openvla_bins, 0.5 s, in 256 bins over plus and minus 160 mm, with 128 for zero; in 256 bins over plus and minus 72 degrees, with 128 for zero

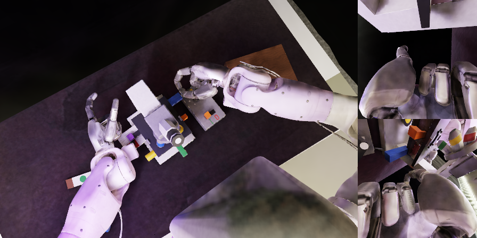R -2 -88 844, -75 43 50, 23 88 -42, 0, tips -48 -92 188, -44 -94 188, -28 -76 100, -9 -79 93, 9 -87 83. L -205 -53 846, 39 -91 12, -71 -21 67, 95, tips -66 44 197, -67 156 197, -23 75 103, -3 77 97, 16 85 87. Camera 952, 0 -20 -98

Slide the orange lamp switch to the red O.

133 124 130 131 131 128 0 128 128 128 128 128 128 128 128 128 128 128 128 128 128 128 128 128 128 128 128 128 255 128 128 128 128 128 128 128 128 128 128 128 128 128 128 128
